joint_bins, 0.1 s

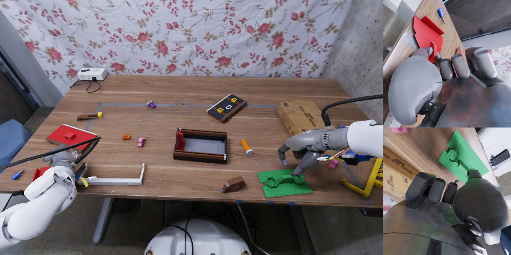R joints -91 -68 17 -128 -26 0 45, 369 -283 78, -21 -2 -98, -97 -11 22, 34, tips -41 -139 236, -40 -183 237, -13 -139 139, 5 -143 129, 24 -149 124. L joints 84 65 17 -116 101 25 -48, 383 503 14, -6 82 -57, 98 14 11, 8, tips -50 159 220, -51 175 221, -25 148 130, -6 153 123, 13 163 111. Camera 39 18 617, 69 2 -73, 1 -100 -1

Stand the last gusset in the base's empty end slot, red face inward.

128 128 128 128 128 128 128 99 128 128 128 128 128 128 128 128 128 128 128 128 128 128 128 139 136 116 116 119 132 126 0 128 128 128 128 128 128 128 128 128 128 128 128 128 128 128
